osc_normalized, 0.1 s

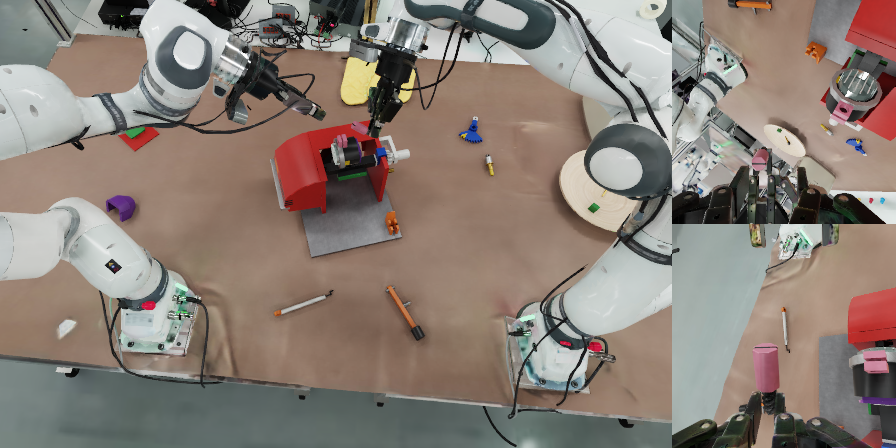R 312 -15 389, -62 21 -76, 77 36 -53, 12. L 317 112 435, -2 -82 -58, 77 35 -53, 40. Camera -283 28 1110, 44 3 -90, 9 -100 1

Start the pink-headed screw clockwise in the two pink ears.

[0.001, 0.028, 0.000, 0.000, 0.000, 0.000, 0.99, 0.000, 0.000, 0.000, 0.000, 0.000, 0.000, 0.05]
